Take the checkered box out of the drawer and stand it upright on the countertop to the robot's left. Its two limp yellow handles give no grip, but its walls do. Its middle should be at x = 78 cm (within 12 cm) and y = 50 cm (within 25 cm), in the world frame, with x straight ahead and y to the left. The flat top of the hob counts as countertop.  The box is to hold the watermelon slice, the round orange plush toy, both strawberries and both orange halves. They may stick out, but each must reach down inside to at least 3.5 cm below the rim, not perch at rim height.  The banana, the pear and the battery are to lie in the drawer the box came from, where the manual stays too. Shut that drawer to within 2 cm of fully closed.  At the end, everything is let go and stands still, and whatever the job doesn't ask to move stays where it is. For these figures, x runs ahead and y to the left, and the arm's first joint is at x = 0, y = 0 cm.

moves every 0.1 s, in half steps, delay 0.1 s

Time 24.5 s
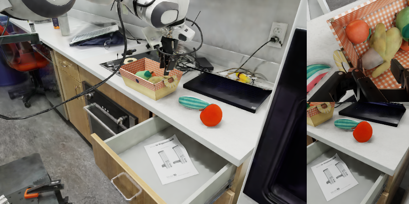C531 R513592479492597522482477596051e440505375

R447488530496612501519
R450484526496612501510
R454482527496612499519
R456480528496614499510
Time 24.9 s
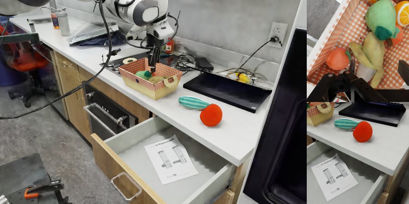C531 R503590486502598521539480590071e430502379

R476486514499580496509
R496494501498546493500
R513502489498520493500
R523504483498510493500
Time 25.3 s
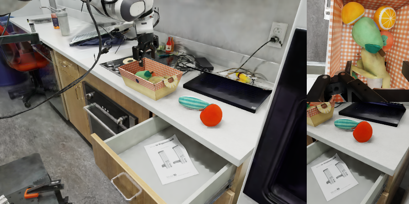C531 R497588490506598519566482573080e424502382

R522502485498504491500
R518502488498502493500
R510500492500500494500
R503500495
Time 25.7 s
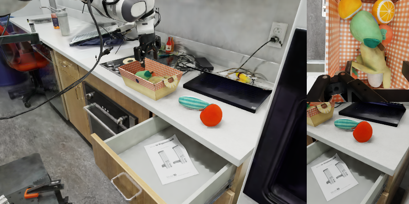C531 R500589489509598518567481572080e424502382

hold
R497498497
R495496497
R497494497
